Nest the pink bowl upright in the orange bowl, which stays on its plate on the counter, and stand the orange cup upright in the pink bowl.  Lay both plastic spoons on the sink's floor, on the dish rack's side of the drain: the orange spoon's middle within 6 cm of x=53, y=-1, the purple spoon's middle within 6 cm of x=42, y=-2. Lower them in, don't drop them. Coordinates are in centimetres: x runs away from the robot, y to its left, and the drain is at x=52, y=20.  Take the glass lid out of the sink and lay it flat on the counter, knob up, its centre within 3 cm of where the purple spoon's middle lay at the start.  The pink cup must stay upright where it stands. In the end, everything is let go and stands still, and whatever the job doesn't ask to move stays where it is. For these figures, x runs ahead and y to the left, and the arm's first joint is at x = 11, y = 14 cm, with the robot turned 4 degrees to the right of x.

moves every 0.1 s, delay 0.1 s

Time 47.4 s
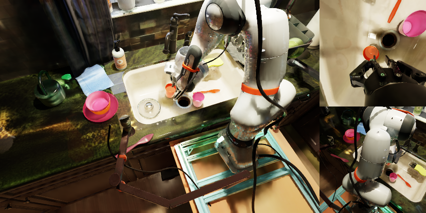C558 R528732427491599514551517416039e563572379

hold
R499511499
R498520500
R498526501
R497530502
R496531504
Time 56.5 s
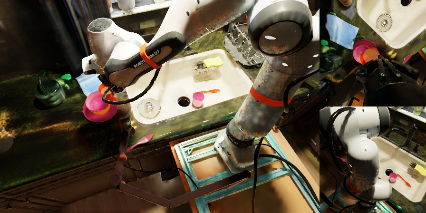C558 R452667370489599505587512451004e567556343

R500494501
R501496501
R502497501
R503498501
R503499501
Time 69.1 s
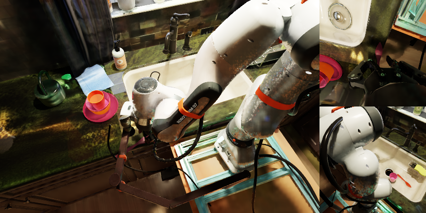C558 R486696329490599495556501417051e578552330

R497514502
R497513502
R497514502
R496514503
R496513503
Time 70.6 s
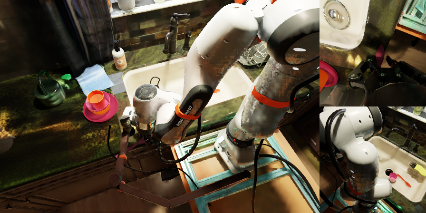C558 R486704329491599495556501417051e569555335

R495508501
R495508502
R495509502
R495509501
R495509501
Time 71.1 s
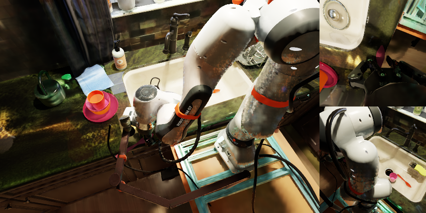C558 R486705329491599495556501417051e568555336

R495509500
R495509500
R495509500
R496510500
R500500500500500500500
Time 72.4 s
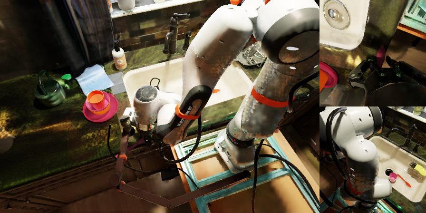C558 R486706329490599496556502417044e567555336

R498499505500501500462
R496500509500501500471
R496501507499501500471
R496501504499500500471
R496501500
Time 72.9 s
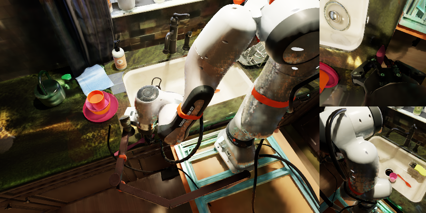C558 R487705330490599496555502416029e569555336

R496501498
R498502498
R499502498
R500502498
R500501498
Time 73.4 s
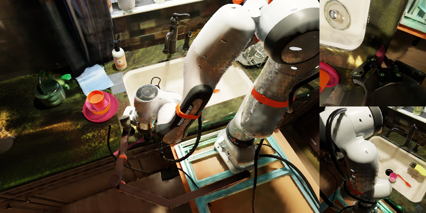C558 R486705330490599495556502417029e568555336

hold
hold
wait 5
R502488501
R503476503
R509470516
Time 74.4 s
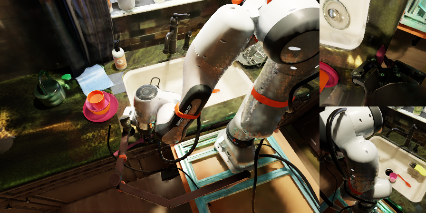C558 R485705329490599494556501417029e569555336

R515466530502501499490
R519470536503501499490
R525477543503502498490
R530484546502502498490
R534489549502503498490
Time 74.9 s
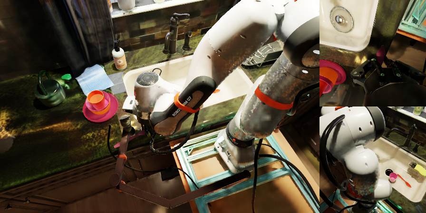C558 R488697337491599493555499416029e577552332

R529491539502502499490
R530492538502502499490
R532493538501502498490
R535493542501503498490
R530493535501502499490
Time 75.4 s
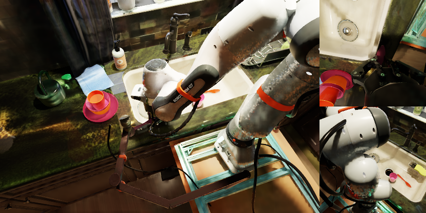C558 R496696351493600494553498415029e582552331

R532495535501503499490
R534496534501502499490
R538497538501503498490
R532496532501502498490
R534498532
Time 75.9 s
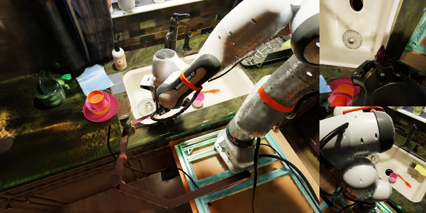C558 R505696364494600493550497413029e585551332

R536500532501499498490
R541502535
R536501530
R538502529501498498490
R539504529501497498490
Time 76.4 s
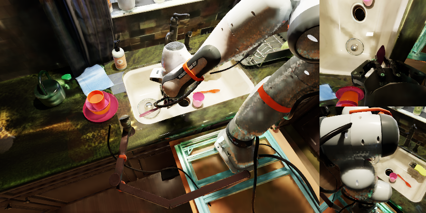C558 R515698375495600492550495413029e587551334

R543506531501496497490
R537505526502497498490
R538508524501497498490
R539511524501497498490
R543515527501496498490
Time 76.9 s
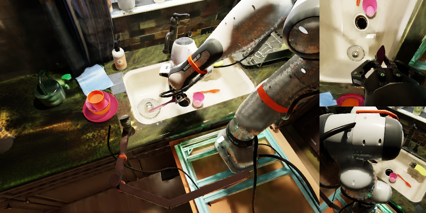C558 R526701384497600491552494415029e587551336

R536513523502497498490
R537515523502497498490
R538516523502497498490
R542518525502497498490
R536515522502497499490
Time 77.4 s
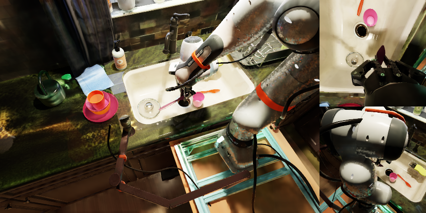C558 R538706391500599490555492417029e586551341

R537516522502497499490
R538517521502497499490
R542518523502496498490
R536515519502497498490
R537516519502497498490
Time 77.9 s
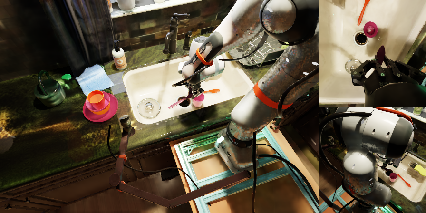C558 R551712398501599490557491418029e585553348

R538516521502497498490
R542518523502497498490
R535515521502497499490
R536516521502497499490
R537516522503497498490
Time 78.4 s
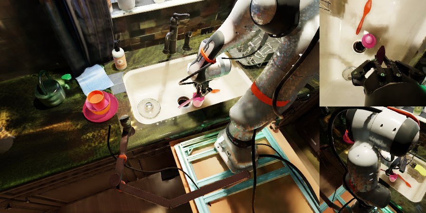C558 R564718404503599490559490420029e583555356

R541518524503497498490
R535515521503497498490
R536516521502497498490
R538517521503497497490
R542518523503497497490
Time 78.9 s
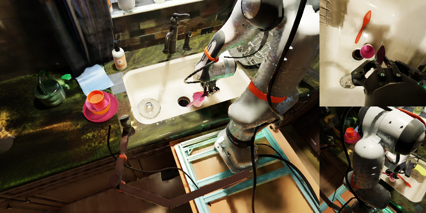C558 R576723410505599491561490421029e583558364

R536515519503497498490
R537516519502497498490
R539517519502497498490
R543519521503497498490
R536515518503497498490
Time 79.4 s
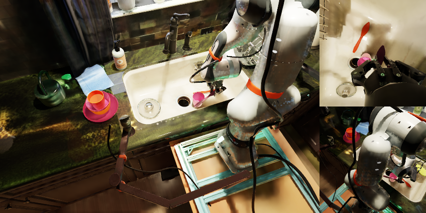C558 R588729415507599492562490422029e584562373

R535521516503497498490
R533526516503497498490
R529526515502497498490
R524534512502497499490
R517537510
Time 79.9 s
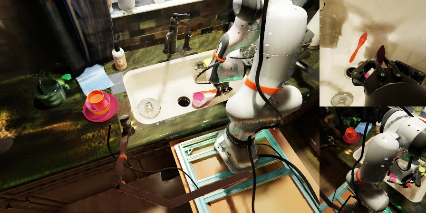C558 R600737419510599494563489423029e586569384

R510534508
R506532507
R503527507
R501523507
R501519506
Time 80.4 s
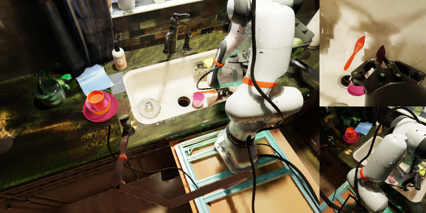C558 R604748420511599494564489424029e587579394

R500512505
R500509505
R500507505
R499507505
R499508504
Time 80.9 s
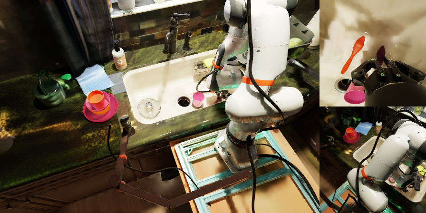C558 R605753421511599494565488425029e587584398

R499509504
R499507504
R499505504
R499503504
R499501504
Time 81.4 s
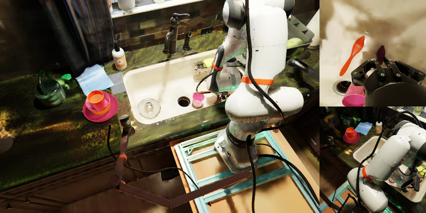C558 R605756421511599494565488425029e587587400

R499500503
R498500503
R499500503
hold
hold
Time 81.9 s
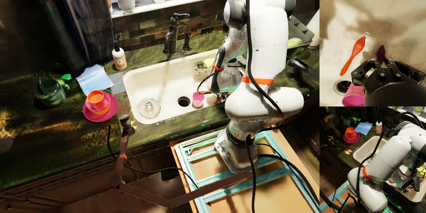C558 R605756421510599496566490425029e588587400

hold
hold
hold
hold
hold
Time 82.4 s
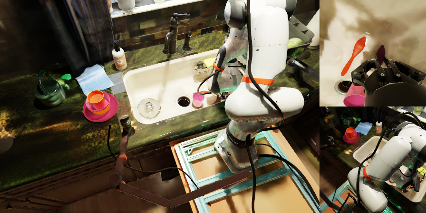C558 R605756422510599496565491424029e589587400

hold
R500499500500500499515
R500499500500500499515
R500499500500500499515
R500499500500500499508
hold
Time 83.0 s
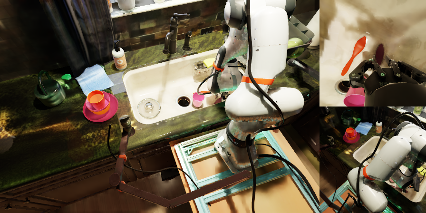C558 R604756422510599496565491424044e589587400

R502499499
R503499499
R502499499
R502500499
hold
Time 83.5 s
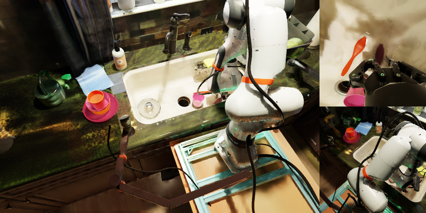C558 R605756422510599496565490425044e588587400

hold
R498487499
R497475500
R484459498500504501500
R471447494501507503500
R459450489501510504500
R451457485502512505500
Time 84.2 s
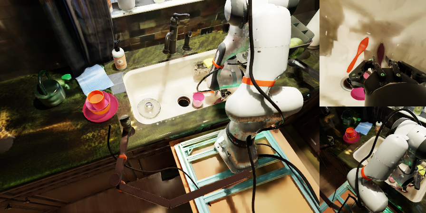C558 R601749424510599498562492422044e586581396

R448467482502513506500
R461478483501510504500
R463482484501510504507
R463483486501512504507
R457482487502513505507
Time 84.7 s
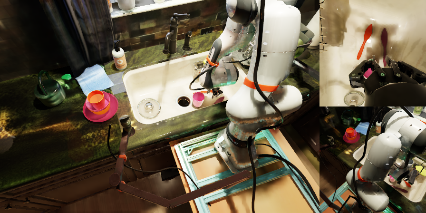C558 R585740420505600500551498414047e582572386

R465484490502510504500
R463483490503510504500
R462483491504511504500
R456483490505513505500
R465485491504510504500
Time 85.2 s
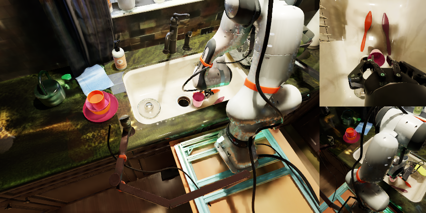C558 R571736417500600503538502408051e579569382

R463486491504510504505
R462486492504511504505
R456486492505513505500
R464488493504510504500
R463489492504510504500
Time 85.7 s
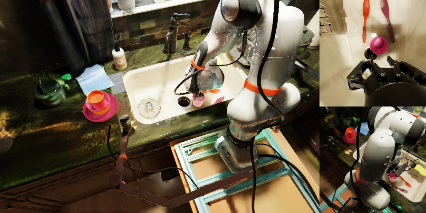C558 R556733415496600507524508403056e573568378

R462490492504511504500
R456490493504513505500
R464491494503510504500
R461493496502511506505
R459494498500512507505
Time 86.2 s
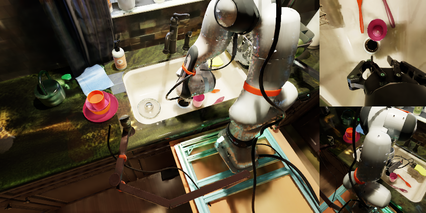C558 R543732411493599512511512401057e567567374

R453495498499514509500
R462497500499510507500
R461500500498511507500
R459503500497512508500
R452505499497514509500
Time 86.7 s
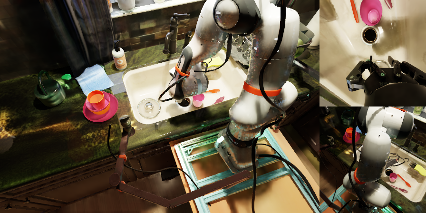C558 R529729409487598512496512401061e565568373

R461505500497511507500
R460507500498511507505
R457508500498512508505
R450509499497514509500
R459508499498511507500
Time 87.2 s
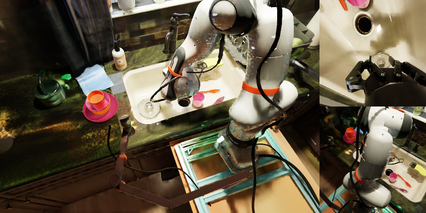C558 R514730407480597512480508402067e562571375

R461509500498510507500
R464508501498510506500
R465508500498509506500
R467507500498508506500
R471506500499507505500
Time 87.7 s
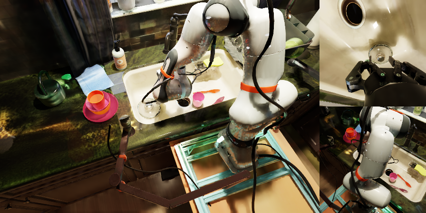C558 R502732406475596512468503405067e558575379

R479505501499505504500
R482504502500504503500
R483504501500504503500
R483503501500504503500
R483503500499504503500
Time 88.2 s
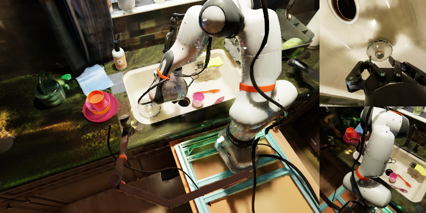C558 R497734406473595512463501407067e555578380

R483503500499503503500
R483503501500503503500
R486502501500503503500
R489502501500502502500
R492501500
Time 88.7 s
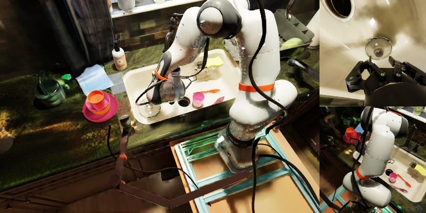C558 R493734406471595512460500408067e554580381

R493501501
R493500501
R493500501
R494500501
R496501501
hold
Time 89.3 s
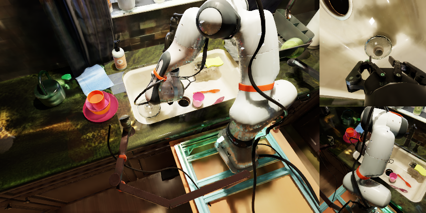C558 R491734406470595512459499409067e554581381

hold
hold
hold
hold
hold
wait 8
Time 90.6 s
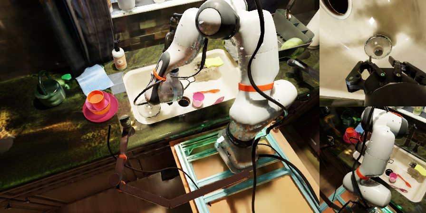C558 R491735406470595513459499409067e553581382

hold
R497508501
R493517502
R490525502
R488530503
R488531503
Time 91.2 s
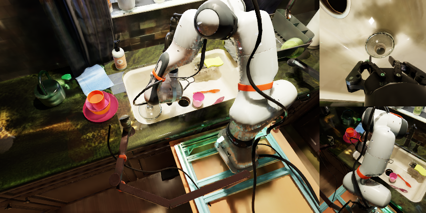C558 R490737406470595512459498409067e553584383

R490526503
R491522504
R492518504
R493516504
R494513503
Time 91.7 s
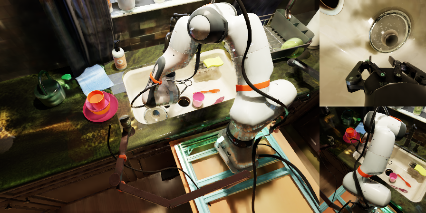C558 R487744407470595512458498409067e549590386

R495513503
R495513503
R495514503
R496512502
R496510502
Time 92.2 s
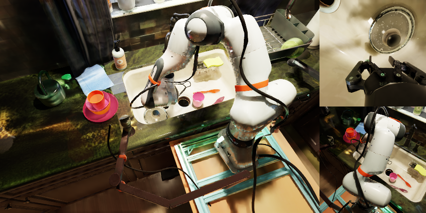C558 R486747407470595512458498409067e548593387

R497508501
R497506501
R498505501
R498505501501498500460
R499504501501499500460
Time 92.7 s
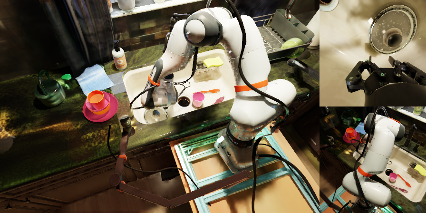C558 R486749408470595512459498409065e547595388

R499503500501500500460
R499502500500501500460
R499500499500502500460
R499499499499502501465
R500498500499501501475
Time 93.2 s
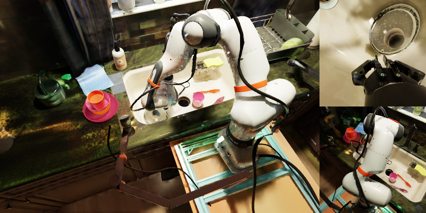C558 R485750408470595513460500408021e546596388

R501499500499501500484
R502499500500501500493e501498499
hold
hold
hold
